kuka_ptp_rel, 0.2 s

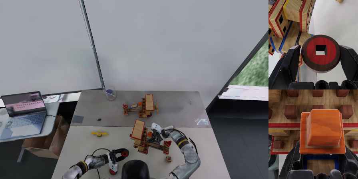R joints -102 -76 103 7 86 21 63, 283 -95 176, -4 79 -61, 91 -23 -35, 31. L joints -65 96 -94 -25 4 -37 16, 207 64 151, 32 -92 -24, -49 6 -87, 51. Camera -67 -1 1086, 65 -1 -76, -3 -100 -2

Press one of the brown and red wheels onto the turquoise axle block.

R: GRIP(0.0)
L: PTP_REL {A1 -1.30, A2 -6.33, A3 1.07, A4 -1.69, A5 2.30, A6 7.17, A7 -2.32}
L: GRIP(10.6)
